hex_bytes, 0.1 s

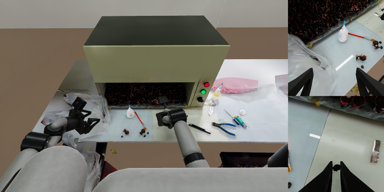R 97 659 462, -17 82 55, 96 1 28, 11. L -239 544 389, 53 53 66, 77 1 -64, 63. Base. Camera 717, 0 72 69, 100 1 0

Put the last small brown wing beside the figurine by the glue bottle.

80B74780F8537F6788F19800800800800800800490800800800
